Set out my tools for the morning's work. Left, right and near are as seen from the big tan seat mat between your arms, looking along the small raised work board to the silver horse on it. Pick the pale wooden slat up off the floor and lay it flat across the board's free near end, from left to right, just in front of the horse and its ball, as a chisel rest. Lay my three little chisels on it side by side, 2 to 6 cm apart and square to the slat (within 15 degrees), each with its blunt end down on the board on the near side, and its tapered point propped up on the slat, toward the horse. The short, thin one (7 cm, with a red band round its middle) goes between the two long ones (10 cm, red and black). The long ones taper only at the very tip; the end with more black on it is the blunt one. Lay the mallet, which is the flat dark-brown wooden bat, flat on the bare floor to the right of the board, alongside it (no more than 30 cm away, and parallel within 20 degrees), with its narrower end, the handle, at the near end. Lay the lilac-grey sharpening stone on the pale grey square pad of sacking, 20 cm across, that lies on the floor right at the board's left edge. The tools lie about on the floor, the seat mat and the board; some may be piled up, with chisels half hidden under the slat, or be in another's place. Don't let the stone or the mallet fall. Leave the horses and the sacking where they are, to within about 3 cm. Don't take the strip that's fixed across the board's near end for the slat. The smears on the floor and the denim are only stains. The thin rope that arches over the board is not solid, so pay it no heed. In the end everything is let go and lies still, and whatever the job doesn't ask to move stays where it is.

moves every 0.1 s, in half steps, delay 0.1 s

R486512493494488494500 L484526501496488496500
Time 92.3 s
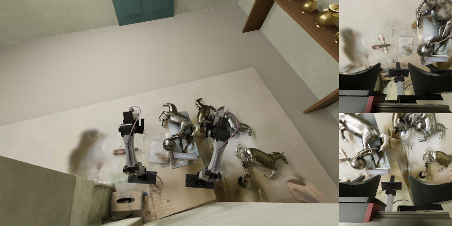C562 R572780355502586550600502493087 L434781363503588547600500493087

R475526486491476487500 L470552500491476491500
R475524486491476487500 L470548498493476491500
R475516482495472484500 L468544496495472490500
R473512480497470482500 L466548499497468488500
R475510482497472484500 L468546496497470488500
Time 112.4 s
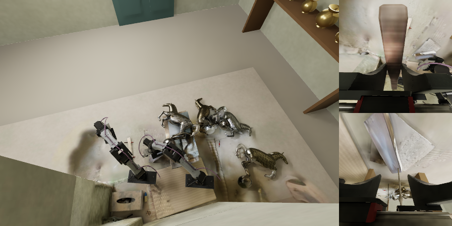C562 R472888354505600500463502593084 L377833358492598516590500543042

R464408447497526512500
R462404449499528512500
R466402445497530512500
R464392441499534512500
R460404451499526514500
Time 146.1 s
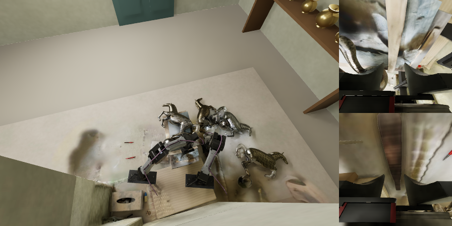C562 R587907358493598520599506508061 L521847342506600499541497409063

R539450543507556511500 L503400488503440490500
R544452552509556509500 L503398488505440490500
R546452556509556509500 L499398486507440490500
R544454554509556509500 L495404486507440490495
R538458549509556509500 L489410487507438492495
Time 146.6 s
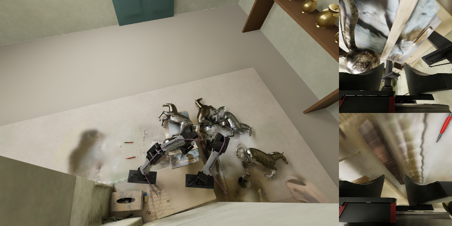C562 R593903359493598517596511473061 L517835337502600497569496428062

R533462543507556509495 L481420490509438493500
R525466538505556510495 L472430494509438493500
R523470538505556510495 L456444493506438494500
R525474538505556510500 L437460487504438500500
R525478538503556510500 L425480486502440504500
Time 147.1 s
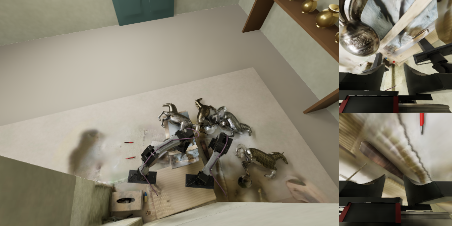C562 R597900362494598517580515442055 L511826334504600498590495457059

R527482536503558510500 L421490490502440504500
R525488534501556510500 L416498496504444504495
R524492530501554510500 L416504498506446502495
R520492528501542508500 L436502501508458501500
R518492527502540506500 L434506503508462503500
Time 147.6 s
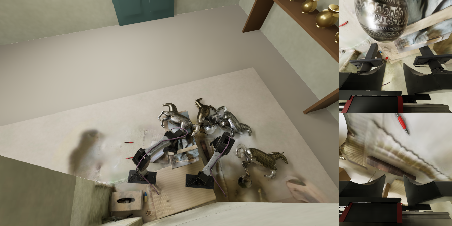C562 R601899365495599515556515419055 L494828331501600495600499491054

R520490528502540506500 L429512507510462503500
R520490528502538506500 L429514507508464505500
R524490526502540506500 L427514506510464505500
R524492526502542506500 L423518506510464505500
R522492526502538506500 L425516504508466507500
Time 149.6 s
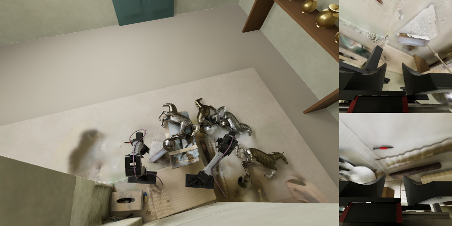C562 R611898372497600508471507405055 L441859336497600497568504573048

R522492522502532502500 L440544503499478510494
R524492522502536502500 L430552503497474512500
R528490522502540502500 L430556497495472512500
R528490522502542502500 L432556499497470512500
R528490522502540502500 L438550497495472510500
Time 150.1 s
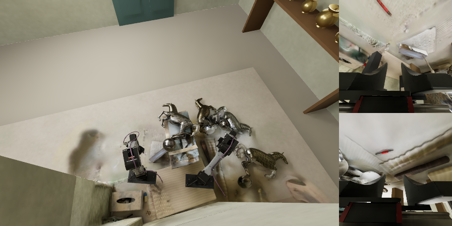C562 R614898374497600506452504412055 L429870340495600499552503585043

R526494522500542502500 L440552495495470510500
R528496524500544502500 L438556499497466510500
R526496524500540500500 L444548500497468510500
R526500524500542500495 L444550500495464510495
R526504524500544500495 L439552509499462512495
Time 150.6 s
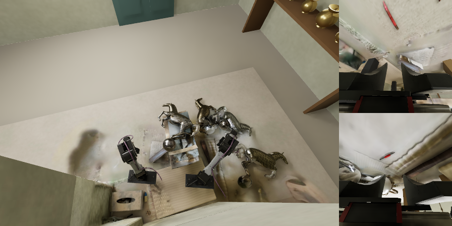C562 R617898376498600504433501426053 L419882340494600497534505594041

R524506522500540502500 L441544512499464512500
R522510522500542502500 L434542519501464512500
R524514524500544500500 L428546527503462514500
R524512524502538500500 L432544523503464514500
R518528521502534500500 L437546517501464514500
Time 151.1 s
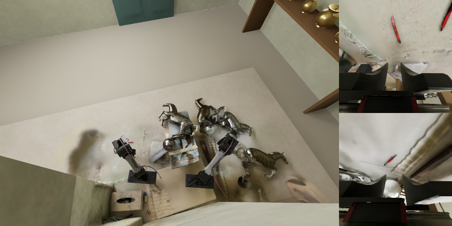C562 R620903378498600501416499445050 L409894341492600497511504599038

R515540519502530500500 L437544517501464512500
R511548515502526500500 L434542519501464512500
R511532517504520498500 L449528514501472512500
R513510519504512498500 L461526511501480512500
R516492523506506496500 L471526510499484510500
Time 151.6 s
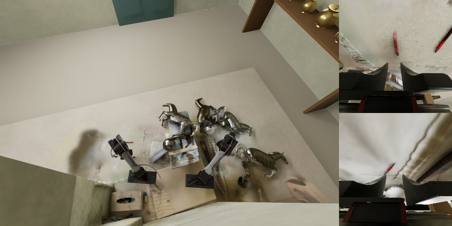C562 R620912377496600498409496458050 L402902343490599497493502600038

R516488523508504497500 L473528508497486510500
R513490519506502498500 L473526506497486510500
R511490519506502498500 L473520508499488510500
R511490519506500498500 L473518508499488510500
R509492519506500498500 L473516508499490510500
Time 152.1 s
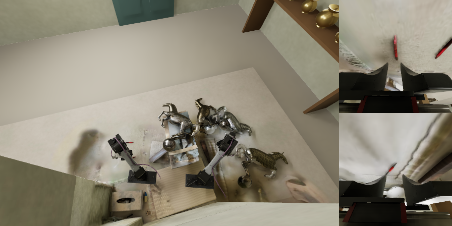C562 R621911378497600499409497459050 L402907343489599496488502599038

R509492519506500498500 L473518508499490510500
R509492519506500498500 L475516506499490510500
R509492517506500498500 L475510506497492508500
R509490517506500498500 L478504504497492508500
R507492515 L475502506497494508500
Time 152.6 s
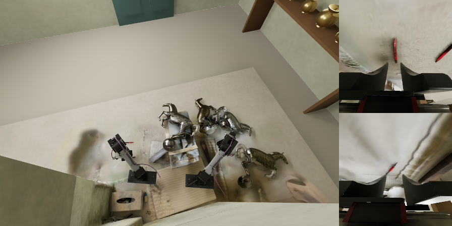C562 R621911378497600499409497459050 L401910344489599497485501599038

R507492515 L480502502497494508500
R505492514 L480500504497496508500
R507492515 L480500502497496508500
R507492515 L480500502497496508500
R507492515 L480502502497496508500
R505492514 L480500502497496508500
R505494514 L480500502497496508500
R505494512 L482502503497496508500
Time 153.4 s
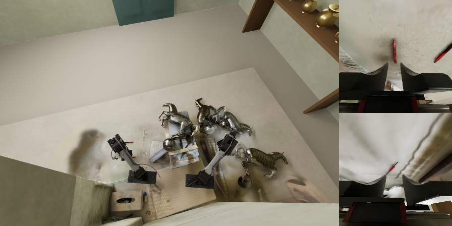C562 R621911378498600499409498459050 L401910344489599497484501599038

R505494512 L482502503497496508500
R503494510 L482500503495496508500
R501496510 L482500503495496508500
R501496508 L482500503497496508500
R501496508 L480502504497496508500
R501496508 L482502503497498508500
R501496508 L482500503497498508500
R501496508 L482500503495498508500
R501496508 L482500503495496508500
R501496508 L482502503497496508500
R502496506 L482500505497498508500
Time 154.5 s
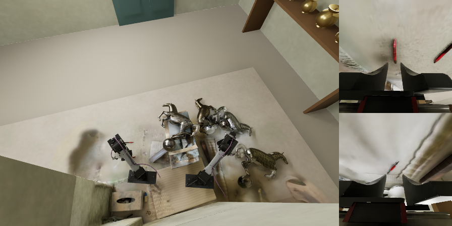C562 R622911379498600500409498459050 L401910344488599497483501599038

R502496506 L482500503497498508500
R500498504 L482500503497498508500
R500498504 L482500503497498508500
R502516504502504500500 L474516502495494510500
R506528504 L468528502495492512500
R504536500500506502500 L468530500495492512500
R498536496 L474528498495492508500
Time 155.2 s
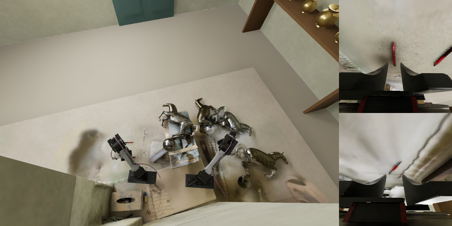C562 R623913380499600502408500460050 L399913344486599496482502598038

R498528498 L478524500495494508500
R500520502 L480522504498496506500
R500516502 L484520503498496506500
R500516500 L484518503500498506500
R498516500 L484516503500498506500
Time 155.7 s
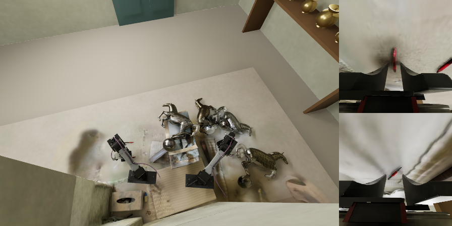C562 R623918380499600501408499461050 L398917344486599495481503598038

R498514500 L486512501498498506500
R496516498 L486514501498498506500
R494518496 L486514501498498506500
R492520493 L486514501498498506500
R493520491 L486514501498498506500
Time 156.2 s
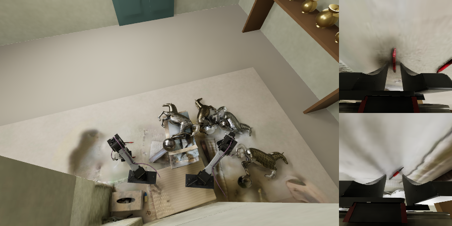C562 R624918382499600503408500461050 L398917344486599495481502598038

R491520489 L486514501498498506500
R491520489496502502460 L486514501498498506462
R489520487496502502460 L486514501498498506462
R489520485496500502467 L491514489494498506482
R491520481494500502488 L493514485492498503490
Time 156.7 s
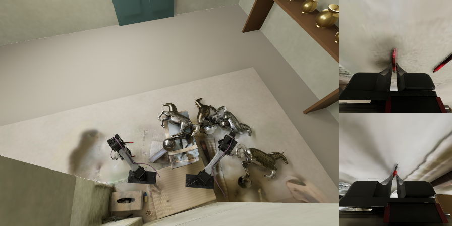C562 R624918383499600504408501461007 L397917346485599497481500598010

R492520479494500502494 L493514485492498503490
R491520481494500502494 L493514485492498503490
R489520481494500502494 L493514485492498503490
R489520481494500502494 L493514485492498503490
R489520481494500502494 L493514485492498503490
R489520481494500502494 L493514485492498503490
R489520481494500502494 L493514485492498503490
R489520481494500502494 L493514485492498503490
R489518481494500502494 L493514485492498503490
R491518481494500502494 L493514485492498503490
R491518481494500502494 L493514485492498503490
R491486481494490502494 L495482488492504503490
R489454481494478500494 L495450488492510503490
R488424479496462498494 L515408487494518504490
R489394481498450496494 L522372502501524508490
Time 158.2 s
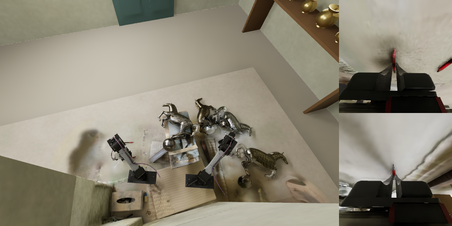C562 R621917379497600501410497456006 L400913341489599493483505598010

R502384498505450492494 L525378514507524511490
R511386509509454491494 L535400517505524510490
R510400505509458491494 L548420504502520506490
R504424496507468492494 L538442501500514504490
R501430492504468494494 L534440505504512506490
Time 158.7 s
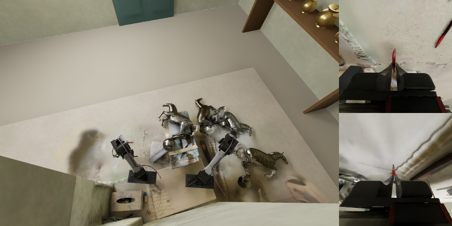C562 R619905378498600502425499434006 L409894341487599496496504600010

R501426492504468494494 L540436503504512506490
R502416494507464492494 L552426502504514506490
R506420500507470492494 L535442509506510506490
R506420500507470492494 L536446507506508506490
R502422494507468492494 L546444498504508504490
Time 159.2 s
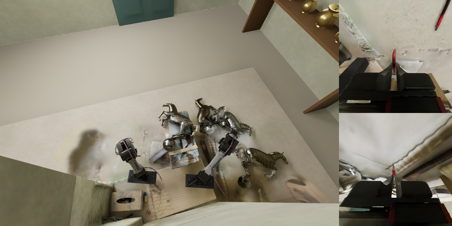C562 R617899376498600502437500422006 L417883341486599498505503600010

R499420492504464494494 L559436494504512504490
R502426496504470494494 L540450505508508507490
R502426498507470492494 L542452503508508507490
R500426496507468492494 L553450492504508504490
R495420492507464492494 L563444491504512504490
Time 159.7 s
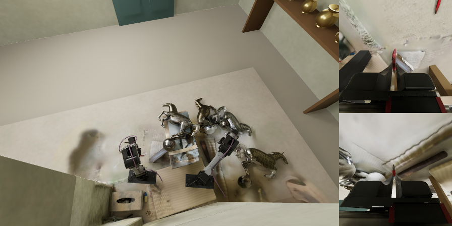C562 R616893373497600502452500412006 L429873338487599498514504599010

R498428496507470492494 L542456501508506507490
R498430494507470492494 L542458501508506507490
R495430492507468492494 L551452494506508504490
R491428487504464494494 L560444497508510505490
R497432492506470494494 L543452509512504505490
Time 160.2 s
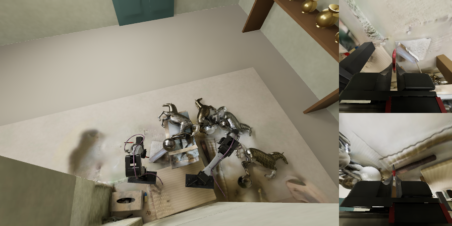C562 R614886370498600503468502405006 L442864334487599499525505597010

R496432494507468492494 L545450515512504505490
R493434491507466492494 L553442518512506505490
R489430489507464492494 L563434519514510503490
R492436493507470492494 L546446524516504503490
R490434493506468494494 L550448522516504503490
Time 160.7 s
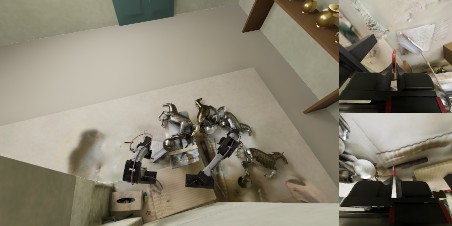C562 R613881368499600504484504401006 L453856332486599500533505594010

R487434491504464494494 L559446515514506503490
R485432491504462494494 L571438513514508501490
R488436497507468492494 L557448518516504501490
R488436497507466492494 L559450519516504499490
R485436491507464492494 L565450513512506501490
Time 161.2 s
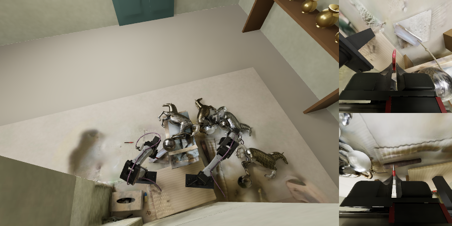C562 R612876366499600505501505400006 L464848331485599503541504591010

R483432489507462492494 L577446512512510501490
R486438493506468494494 L561458513510506501490
R488438495506468494494 L561460511510506501490
R486438493504464494494 L568458507508508503490
R483434491507462492494 L584454508510512501490
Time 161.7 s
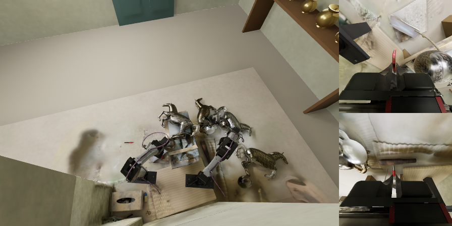C562 R610871364498600505518505402006 L478841330485599505550503587010

R486438495507468492494 L563462511510508499490
R486436493507466492494 L564464509510508501490
R487438491507464492494 L570464507508510503490
R485436489507462492494 L588460509508514501490
R487442491507468492494 L567468509508510499490
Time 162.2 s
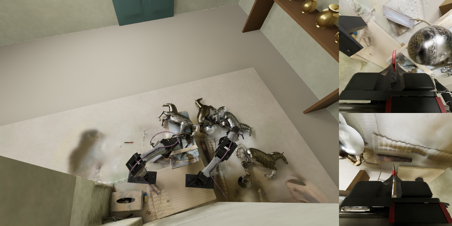C562 R608865362499600506536506407006 L493836330484598508557503582010

R487442491504468494494 L567472509510512499490
R485442489504466494494 L573474510510518501490
R483438489505462492494 L589474511510522501490
R488440493507468492494 L567478509508518503490
R487440491507466492494 L565488513508522503490
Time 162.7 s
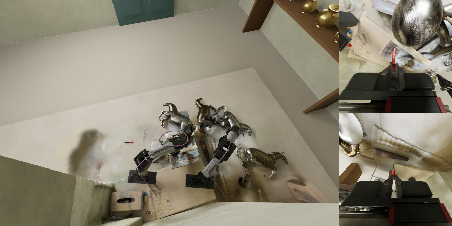C562 R607860360499600506552506415006 L508833332486598511565501576010

R485442487507464492494 L571494517508528503490
R481438485507460492494 L585500521510536505490
R485446489506468494494 L561498513508528505490
R485444489504466494494 L557506514508532505490
R481444485504462494494 L560512523510536505490
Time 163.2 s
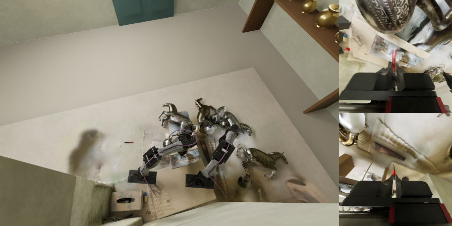C562 R605855358499600507566506425006 L520836335485598514575502566010

R481440487507460492494 L566518525510538505490
R483434487509458491494 L568528525510542507490
R481434483507456492494 L570530527510544507490
R481440483505458492494 L566528527510544507490
R481444483505458492494 L556534522510540507490
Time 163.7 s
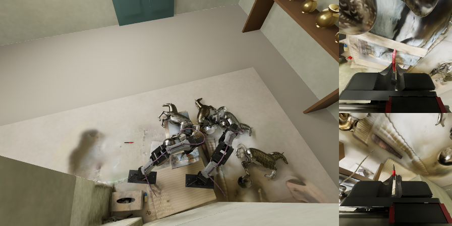C562 R603848356500600508581505442006 L533844340485597519588504548010

R481446483504460494494 L547534518510536505490
R481448483504464494494 L539530515510532505490
R485452487504468494494 L533524511510528505490
R487460489506476494494 L527510508508520503490
R487460489506476494494 L520508504508516503490
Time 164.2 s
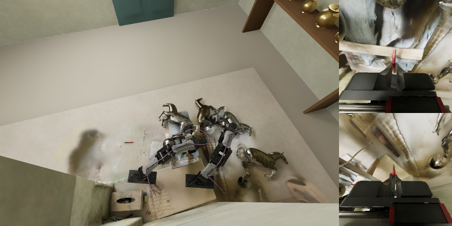C562 R601843354500600508590504457006 L538852343486597522594506534010

R485460487504476496494 L516508503508512501490
R483458487504476496494 L514510503508510501490
R485460489504478496494 L508514499506508502490
R485458491506480494494 L502520494506508504490
R485458491506480494494 L498524494506508506490
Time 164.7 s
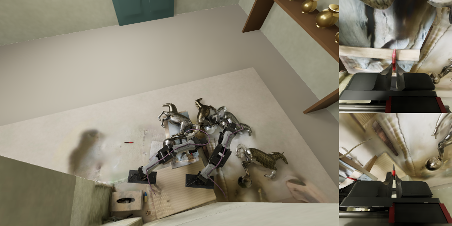C562 R601841353500600508594503467006 L541854344489596524595503532010

R485460489506480494494 L495526492503508508490
R487464489504484496494 L495524492503506508490
R487470489504488498494 L493524491503506508490
R489474491504490498494 L495524492503506508490
R488474493504492498494 L493524491501506508490
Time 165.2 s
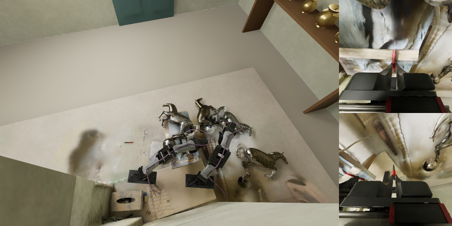C562 R600839353500600508596502473006 L541854344489596525595503531010

R488474493504494498494 L493524491501504508490
R488474493504494498494 L493524491501504508490
R488474493506494498494 L495524492502504506490
R488474493506494498494 L495524492502504506490
R488474493504494498494 L493524489501504508490
R486474493504494498494 L493524489501504508490
R488474493504494498494 L493524491502504506490
R488474493504494498494 L495524492502504506490
R488474493506494498494 L493524489501504508490
R488474495506494498494 L493522491501504508490
R488474493504494498494 L493522491501504508490
R486474493504496498494 L495522492502504506490
R488474493504496498494 L495524492502504506490
R488474493504496498494 L493524491501504508490
R488474493504494498494 L493522491501504508490
R488474495506494498494 L495524492501504508490
R488474495506496498494 L495524492502504506490
R488474493504496498494 L495522492502504506490
R486474493504496498494 L493524491501504508490
R488474493504494498494 L493524491501504508490
R488474493506494498494 L495522492501504508490
R488474493506494498494 L495522492501504508490
R486474493504496498494 L495506490504506506490
R487474491504496498494 L495488490504506504490
R486474493504496498494 L499490484504506502490
R488474493504494498494 L502490478504506500490
R488474493504494498494 L502494478504506500490
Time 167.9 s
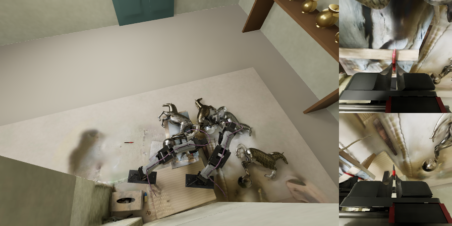C562 R600839353500600508596502474006 L541854344489596526595503530010

R488474493506496498494 L500498478504506502490
R488474495506496498494 L500496478
R486474493504496498494 L500496478
R487474491504496498494 L500496478500504500518
R488474493504496498494 L500496478500504500518
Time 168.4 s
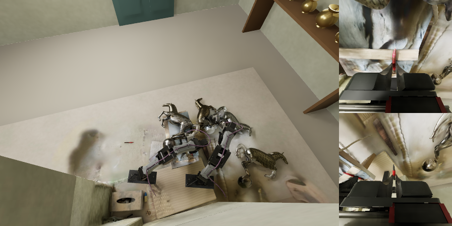C562 R600839353500600508596502474006 L541854344489596528596503529012

R488474493504494498494 L500496478500504500515
R488474493504494498494 L505488484
R488474493506496498494 L505488482
R488474495506496498494 L507488485
R486474493504496498494 L507486485
R487474491504496498494 L507482485
R488474493504496498494 L507468485
R488474493504494498494 L507452485
R488474493504494498494 L509424485498512498500
R488474493506496498494 L515396489498522496500
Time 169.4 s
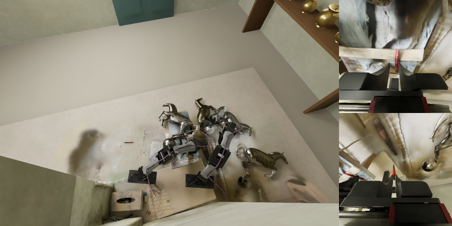C562 R600839353500600508596502474006 L538854342484596525595508529027

R488474495506496498494 L525402494501522490500
R486474493504496498494 L497414490501530490500
R486474493504496498494 L467418481496536494500
R488474493504496498494 L448416476496538496500
R488474493504494498494 L440420475496540496500
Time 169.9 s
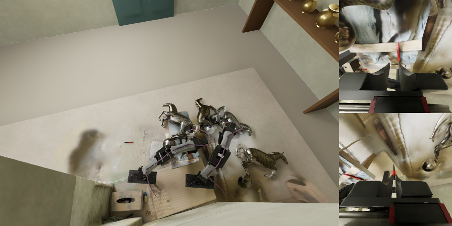C562 R600839353500600508596502474006 L535842339488597523599509512027

R488474493504494498494 L428434476494540500500
R488474493506496498494 L421442480494540500500
R488474495506496498494 L419448484494540500500
R488474493504496498494 L417450486496540498500
R487474491504496498494 L415454485496540498500
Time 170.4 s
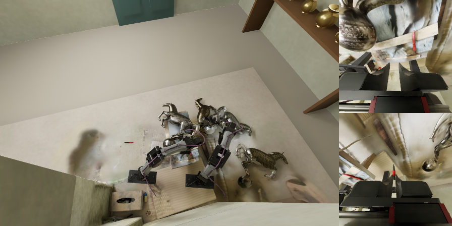C562 R600839353500600508596502474006 L519834335491598520599511490027

R488474493504496498494 L439462489498532496500
R465474487506490498494 L438470493498528496500
R441474483506484498494 L428478495498528498500
R421474478506480498494 L412480493496528500500
R439472487508484497494 L434478497498524496500
